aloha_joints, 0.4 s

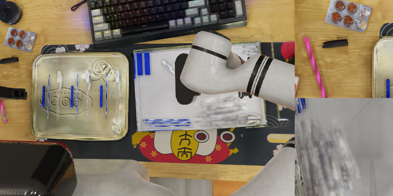R joints 42 76 -140 -108 -123 -96 156, 248 -322 30, 1 -32 -95, 100 1 0, 17. L joints -38 -68 128 123 -72 -90 -69, 216 232 70, 0 0 -100, -1 -100 0, 16. Camera 145 -202 862, 8 15 -99, 0 -99 -15
[-0.660, -1.190, 2.230, 2.142, -1.253, -1.564, -1.208, 0.25, 0.725, 1.329, -2.437, -1.880, -2.148, -1.667, 2.723, 0.28]

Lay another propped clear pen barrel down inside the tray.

[-0.660, -1.190, 2.230, 2.142, -1.253, -1.564, -1.208, 0.25, 0.721, 1.334, -2.435, -1.881, -2.151, -1.670, 2.722, 0.00]
